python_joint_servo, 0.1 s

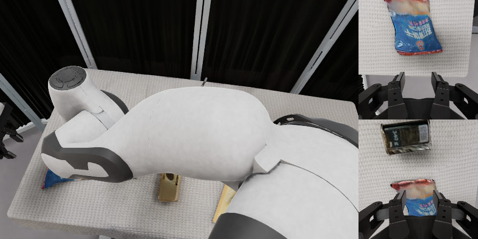R joints 39 31 18 -101 -6 137 109, 378 322 142, -1 14 -99, -100 10 2, 45. L joints 44 2 -1 -138 -8 134 91, 353 554 153, 0 -14 -99, -100 -5 1, 45. Camera 85 25 831, 53 7 -85, 13 -99 0
right.servo_j([0.687, 0.542, 0.310, -1.768, -0.102, 2.393, 1.904])
right.gripper.move(0.045)
left.servo_j([0.769, 0.027, -0.024, -2.411, -0.140, 2.339, 1.581])
left.gripper.move(0.045)

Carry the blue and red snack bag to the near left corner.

finish()
